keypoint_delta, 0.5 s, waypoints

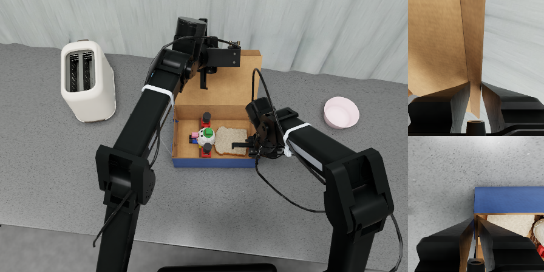R 170 862 318, 0 100 9, -100 0 1, 5. L 36 681 544, 43 64 64, 1 -71 70, 16. Camera 956, 1 92 40, 100 -1 0

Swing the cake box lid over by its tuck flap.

R500500500495500501505500500 L501508491500510492500488514
